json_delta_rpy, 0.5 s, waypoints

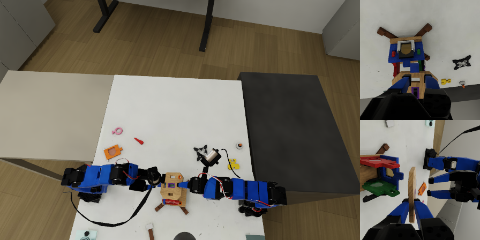R 16 -25 177, 4 84 -54, -7 54 84, 7. L 28 67 157, 5 -54 -84, 99 -5 9, 23. Camera -90 -19 824, 47 2 -88, 8 -100 2

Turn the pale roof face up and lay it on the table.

{"right": {"position": {"x": 16.1, "y": -17.9, "z": -7.7}, "rotation": {"roll": 3.6, "pitch": 20.1, "yaw": -13.6}, "grip": 0.00}, "left": {"position": {"x": 20.9, "y": 6.5, "z": -8.8}, "rotation": {"roll": -12.5, "pitch": -13.2, "yaw": -7.0}, "grip": 0.27}}
